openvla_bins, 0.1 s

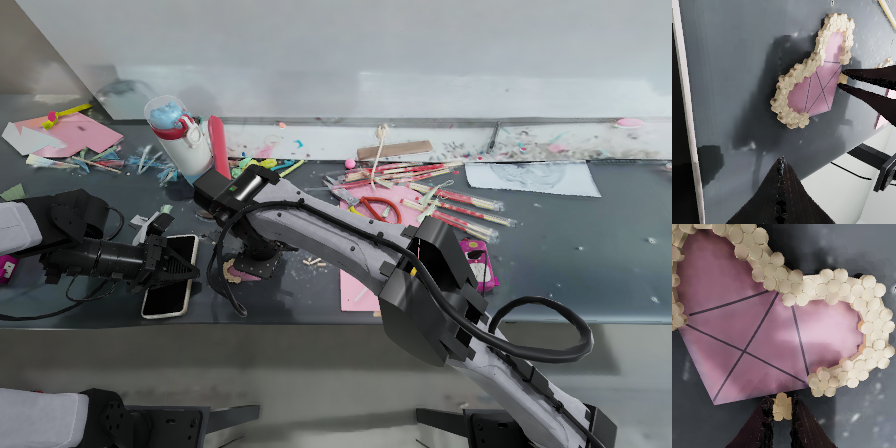R -140 80 589, -12 47 87, 28 -83 49, 11. L -266 89 543, 70 26 66, 69 -48 -54, 0. Camera 562, -1 -51 -86

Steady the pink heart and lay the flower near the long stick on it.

128 128 128 128 128 128 15 128 128 128 128 128 128 0
